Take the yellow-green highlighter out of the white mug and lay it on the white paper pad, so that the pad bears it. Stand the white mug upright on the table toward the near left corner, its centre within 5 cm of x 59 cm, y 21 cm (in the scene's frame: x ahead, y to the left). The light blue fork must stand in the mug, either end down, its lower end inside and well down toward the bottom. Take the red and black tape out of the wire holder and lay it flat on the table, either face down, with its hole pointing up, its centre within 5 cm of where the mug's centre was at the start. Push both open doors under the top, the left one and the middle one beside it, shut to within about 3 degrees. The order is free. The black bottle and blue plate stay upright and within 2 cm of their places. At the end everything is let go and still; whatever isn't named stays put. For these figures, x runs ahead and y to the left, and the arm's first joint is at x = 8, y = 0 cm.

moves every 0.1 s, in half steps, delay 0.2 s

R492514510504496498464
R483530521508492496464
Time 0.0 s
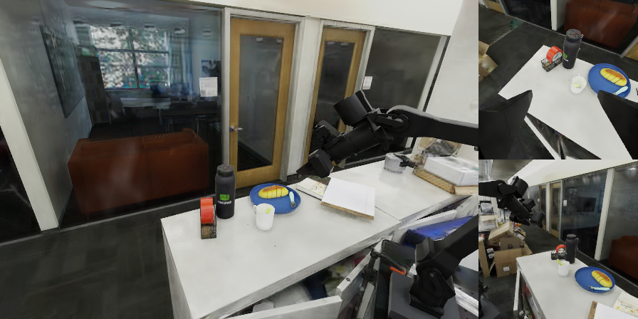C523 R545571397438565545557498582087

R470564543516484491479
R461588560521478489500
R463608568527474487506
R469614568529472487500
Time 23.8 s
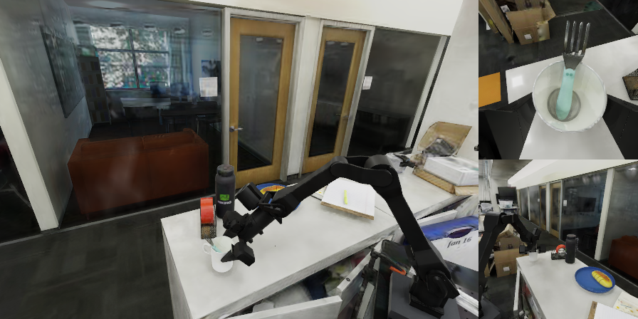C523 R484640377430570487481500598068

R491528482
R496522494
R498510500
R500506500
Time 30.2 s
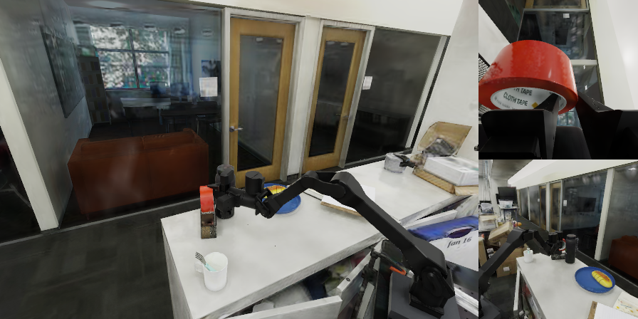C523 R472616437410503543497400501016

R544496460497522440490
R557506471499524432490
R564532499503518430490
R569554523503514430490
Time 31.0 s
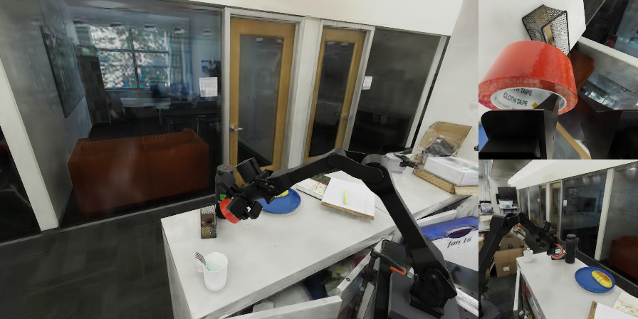C523 R496628435455568558420441507016

R584568544493500436490
R584562540491498438490
R563546527492498454490
R543526518495498470490
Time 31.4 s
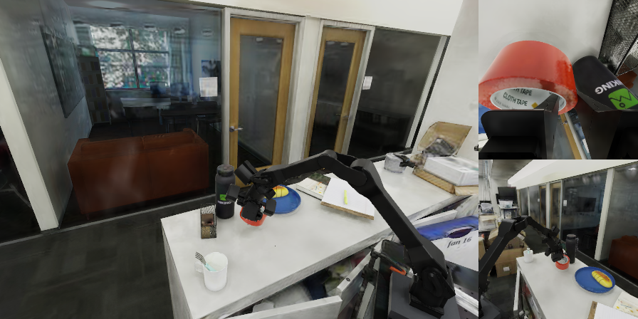C523 R511640442484582555403476508016

R518512507497498486490
R506504504
hold
hold
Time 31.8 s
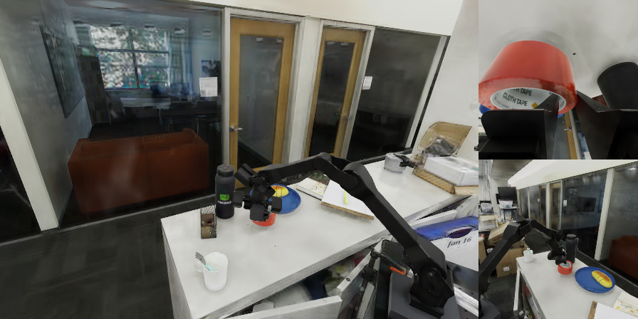C523 R517643445494585552401489507016

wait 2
R500508498500500498490
R500518496500500496490
R498528496500500492490
R496536498500500490490
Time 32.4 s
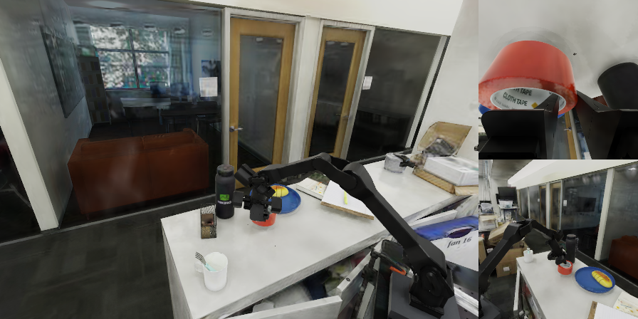C523 R517644444495585552401491507016

R496528500
R498520500
R500510500
R502504500
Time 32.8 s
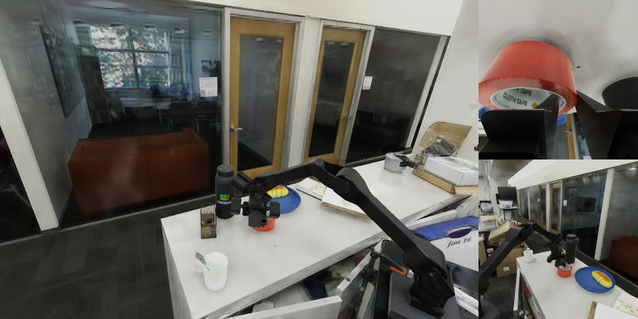C523 R516650444499585552400495506016

R502504498500500500521
R502504498500500498521
R502506498500500498520
hold
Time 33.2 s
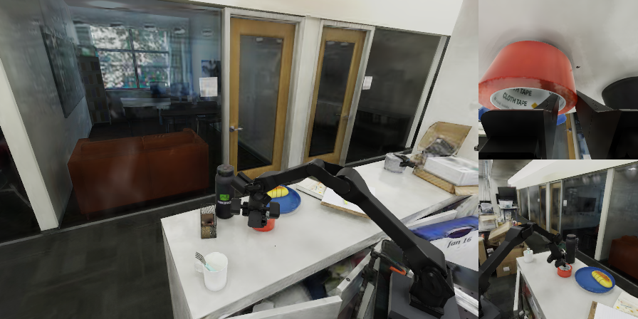C523 R516650444499585553400495506037

hold
hold
hold
R500488500
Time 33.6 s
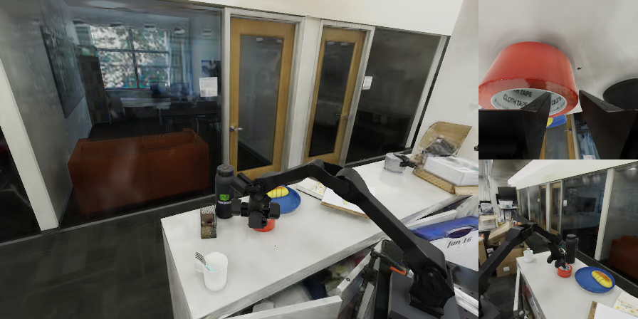C523 R516650444499585553400495506036

R500476498500496500500
R507456488498498504500
R515444479496500506500
R540460452487522517540
R561476431479542527540
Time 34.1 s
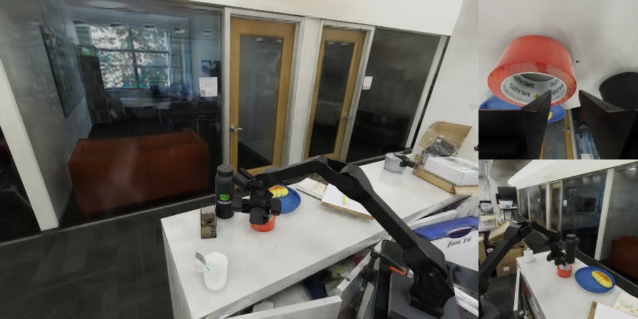C523 R518643442497586552400493505036

R580496410473560531536
R587506402471568531515
R589508402473572529505
R589510402475574525500
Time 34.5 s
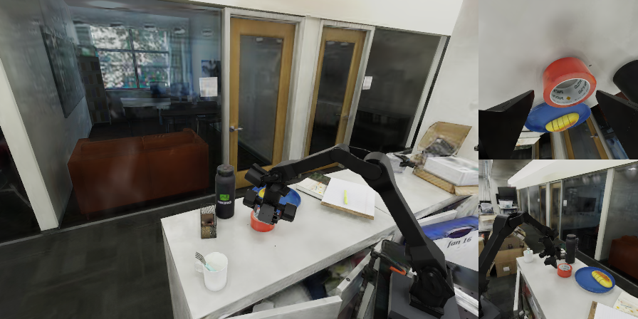C523 R532639426498592539413479544085

R591512402475572521500
R591514402475572519500
R589524404477572515500
R588532406479572513500
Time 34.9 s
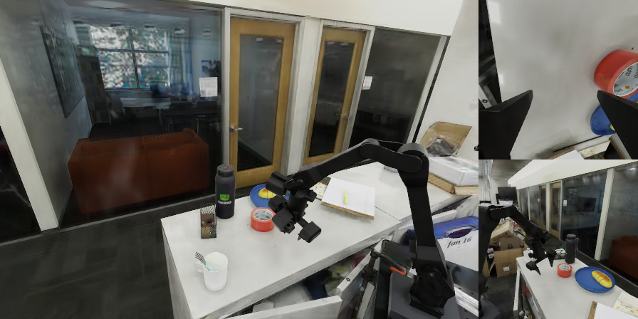C523 R550640406500597525449478584085

R586550410480570509500
R580562414480568507500
R578570416482568503500
R580570416482568501500
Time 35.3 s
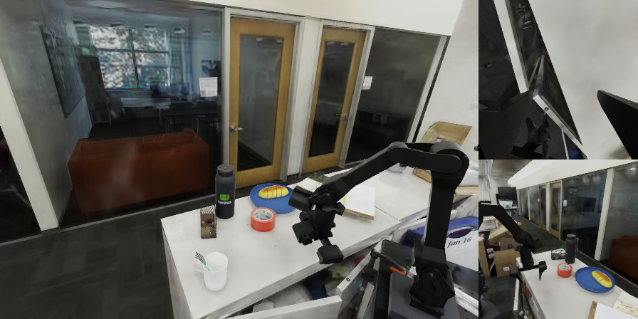C523 R567648388504599512497488599085

R580564418484566499500
R576558420486564499500
R555542441490546498500
R538526462492532498500
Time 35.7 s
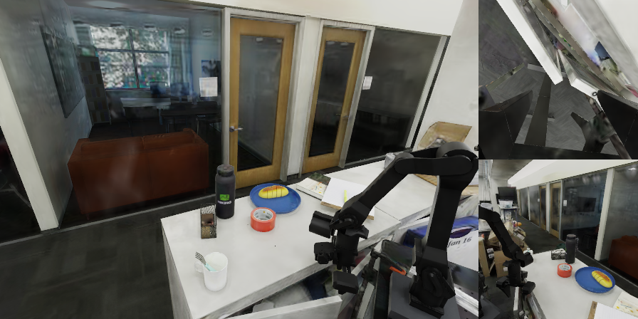C523 R584661372507600500542497591085

R515510485496512500500
R506504496
hold
hold
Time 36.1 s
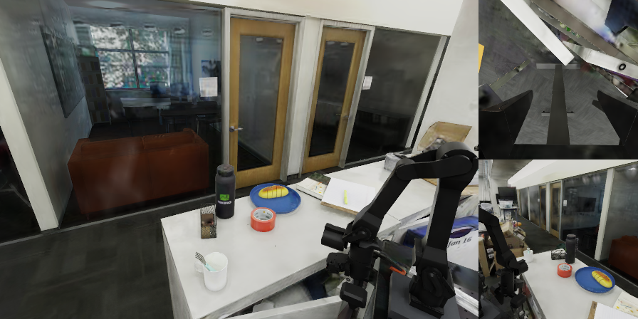C523 R588664367508600495554500584085

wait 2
R500516498
R500532500
R498552502
R498564502
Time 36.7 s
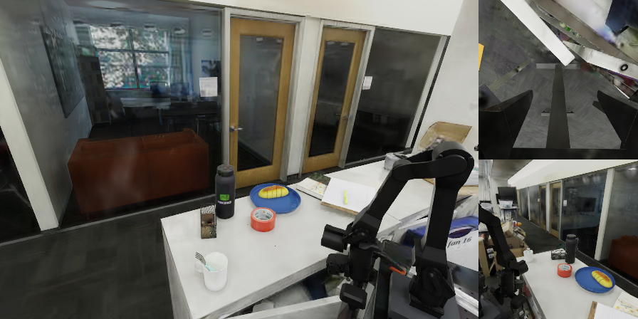C523 R588667367508600495554500584085

R498558504502502500500
R494548506504504502500
R485524521513512511500
R476508535523520523500
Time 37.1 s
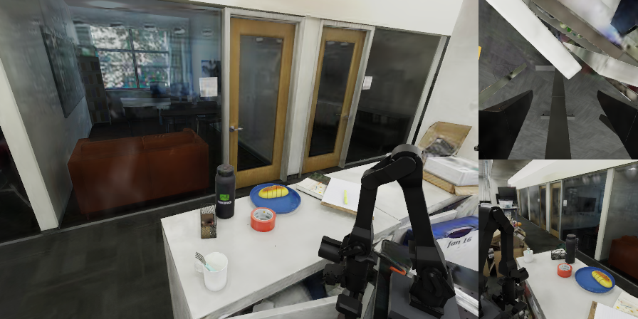C523 R587678368506600497556499583085

R468498544531526531500
R466496548534528532500
R464496550534528532500
R464494552534530532500
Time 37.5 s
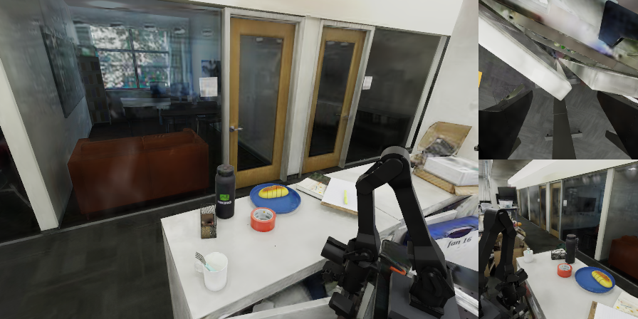C523 R582679376489598517570495572085

R465494554536530532500
R464492552536530534500
R466492550534528532500
R468494548531528531500
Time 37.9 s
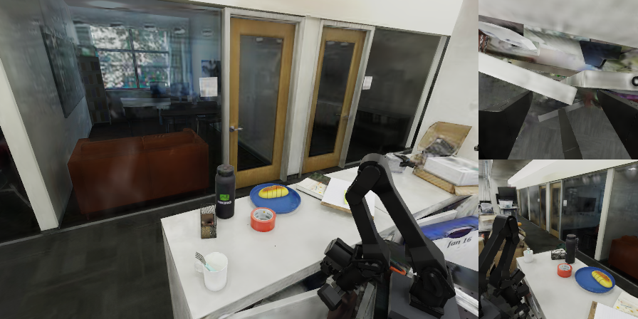C523 R576679385476588541582496557085

R476496537521518521500
R481498529511508512500
R489500519
R493500512
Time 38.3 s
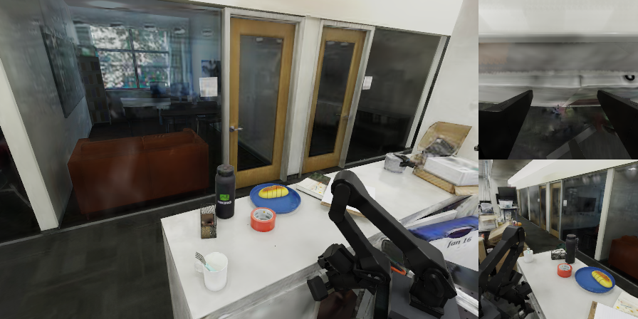C523 R571678393470576558589501545085

R496498506
R496498502
hold
hold
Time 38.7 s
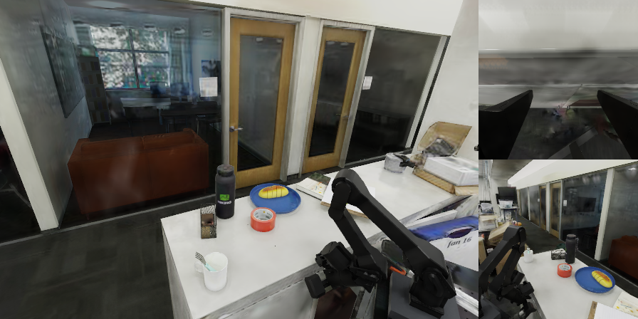C523 R570678394470576558589501545085

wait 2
R504494496
R506488490
R509464482
R509444478
